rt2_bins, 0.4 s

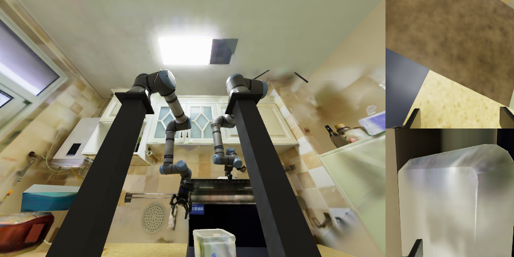R 703 -354 487, 76 0 -65, -65 0 -76, 87. L 383 60 230, -41 12 -90, -40 87 29, 88. Camera -459 -25 305, 83 1 55, 0 -100 0

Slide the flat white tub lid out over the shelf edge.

0 132 128 125 128 128 128 0 128 128 128 128 128 128 0
